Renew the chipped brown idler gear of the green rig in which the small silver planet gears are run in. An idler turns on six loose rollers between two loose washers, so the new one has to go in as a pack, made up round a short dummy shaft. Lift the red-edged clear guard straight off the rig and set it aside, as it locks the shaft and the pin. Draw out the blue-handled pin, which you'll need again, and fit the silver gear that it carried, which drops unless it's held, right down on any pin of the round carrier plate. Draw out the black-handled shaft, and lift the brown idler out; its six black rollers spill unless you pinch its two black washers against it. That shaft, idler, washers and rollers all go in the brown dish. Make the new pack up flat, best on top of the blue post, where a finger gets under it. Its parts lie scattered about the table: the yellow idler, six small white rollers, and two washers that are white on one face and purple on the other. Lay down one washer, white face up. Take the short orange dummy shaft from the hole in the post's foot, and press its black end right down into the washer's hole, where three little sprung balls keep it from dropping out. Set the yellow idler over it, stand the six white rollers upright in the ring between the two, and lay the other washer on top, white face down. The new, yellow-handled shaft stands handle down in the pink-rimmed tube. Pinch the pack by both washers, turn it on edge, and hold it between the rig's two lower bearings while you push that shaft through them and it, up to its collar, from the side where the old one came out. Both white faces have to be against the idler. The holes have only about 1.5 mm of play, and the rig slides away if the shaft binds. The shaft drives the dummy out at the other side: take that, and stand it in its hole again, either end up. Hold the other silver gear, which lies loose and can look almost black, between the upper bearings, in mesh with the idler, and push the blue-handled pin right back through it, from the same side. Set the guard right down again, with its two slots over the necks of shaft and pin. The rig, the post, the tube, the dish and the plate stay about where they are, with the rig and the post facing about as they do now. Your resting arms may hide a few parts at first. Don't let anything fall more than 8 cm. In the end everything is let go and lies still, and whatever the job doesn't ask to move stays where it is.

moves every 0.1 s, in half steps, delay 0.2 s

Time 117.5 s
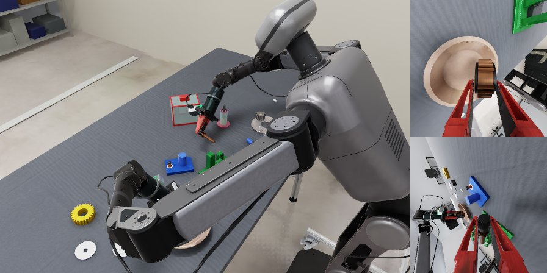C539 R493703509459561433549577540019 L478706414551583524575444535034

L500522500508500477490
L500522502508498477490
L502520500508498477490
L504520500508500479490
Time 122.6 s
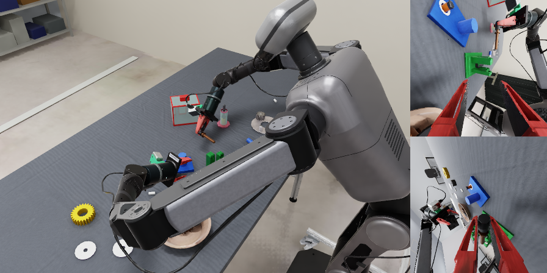C539 R493703509459561433549577540019 L484695454558544568533411530052

L535470543507488487500
L525484526505494491500
L515494510
L506500503
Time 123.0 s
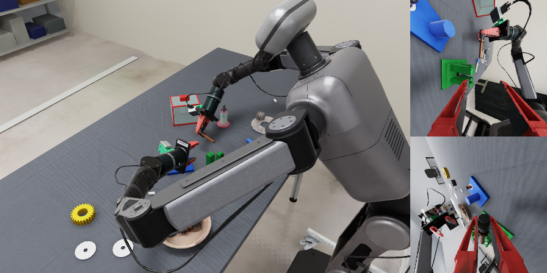C539 R493703509459561433549577540019 L491688465553535577520406529052

L504502502
L504502502
L504502502
L504502502
L504500504
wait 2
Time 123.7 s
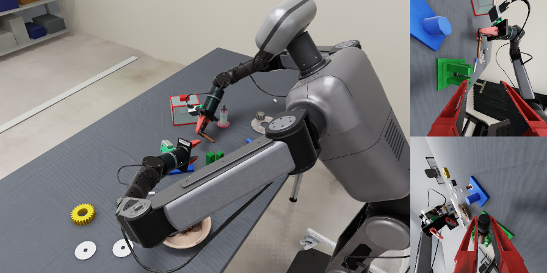C539 R493703509459561433549577540019 L492687466553534578519406528052

hold
hold
R493482471500492500490
R483450415502476498490
R479436396504470500490
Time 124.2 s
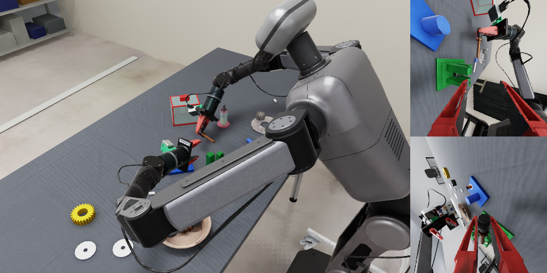C539 R493703509460562433550577541019 L492687466553534578519406528052

R485454419500478504490
R497488468500492502490
R502504498
R502504500
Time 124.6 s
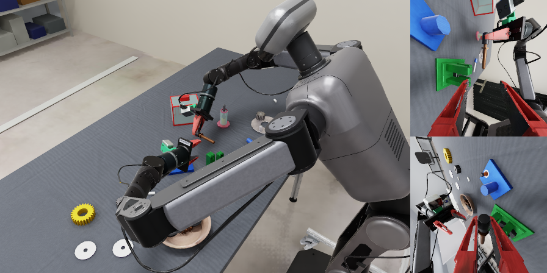C539 R490694495469562428543577548019 L492687466553534578519406528052

R502504500
R504506500
R502504500
hold
hold
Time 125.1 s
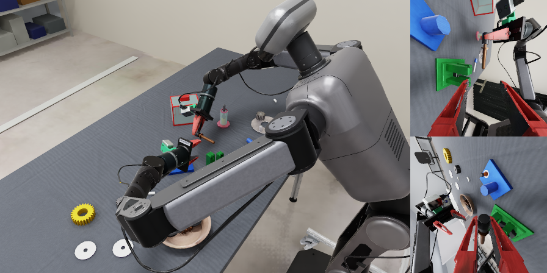C539 R490694495469563429543576548019 L492687466553534578519406528052

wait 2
R488488461500494500490
R468466389500484502490
R463454357500480504490
R477460396499484506490
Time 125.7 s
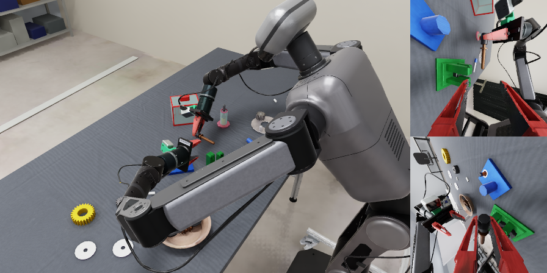C539 R488694491471564429544575549019 L492687466553534578519406528052

R492480461500492504490
R496496500
R496496502
R496496500
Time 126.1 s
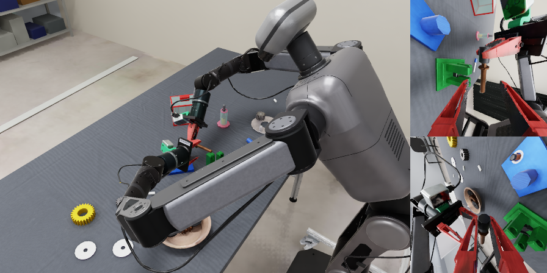C539 R486690476475563426539576552019 L492687466553534578519406528052

R496496500
R498496500
R498496500
hold
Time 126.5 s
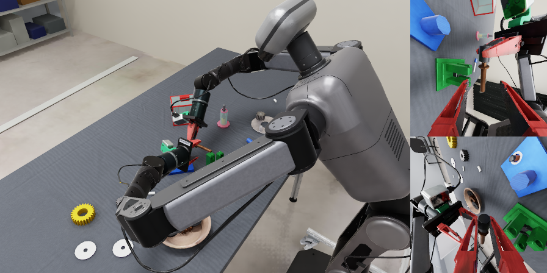C539 R486689476475563426539576552019 L492687466553534578519406528052

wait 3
L507506509
L521516530498502500500
L530518537
L523510526
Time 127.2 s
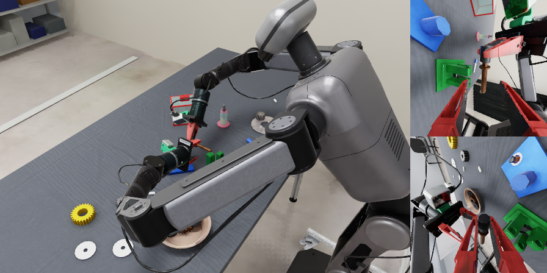C539 R486689477475563426539576552019 L493688468553534577519406529052

L509504509
hold
L496502498
L496502498
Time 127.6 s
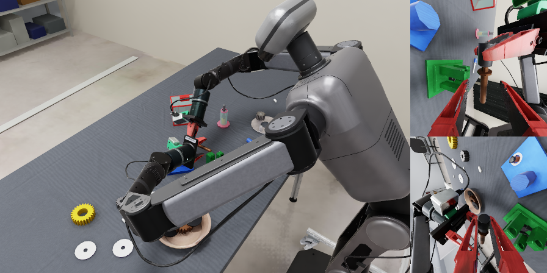C539 R486689477475563426539576552019 L497689471555534576519406528052

L496502498
L498502498
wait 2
L498502500500502500460
L498500500500502500460
L500500500500500500462
L502498500502500500481
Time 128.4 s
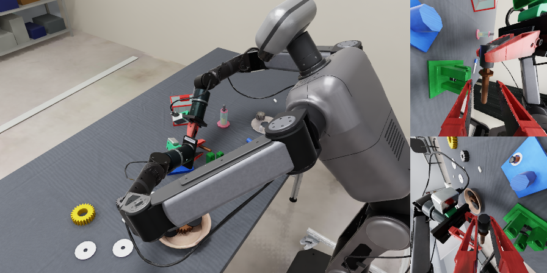C539 R486689477475563426539576552019 L496690471554534577519406528019

L502500500502502502489
L502500500500502500490
L502500500500500500489
hold
